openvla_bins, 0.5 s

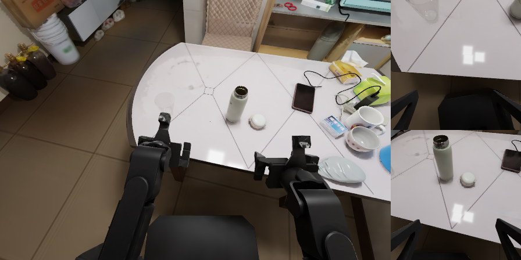R 217 70 473, 0 -41 91, 100 -1 0, 99. L -82 56 543, 9 -6 99, 99 14 -9, 99. Base. Camera 633, -1 -51 -86

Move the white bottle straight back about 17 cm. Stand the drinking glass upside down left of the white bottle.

128 128 128 128 128 128 252 128 128 128 128 128 128 252 148 128 131
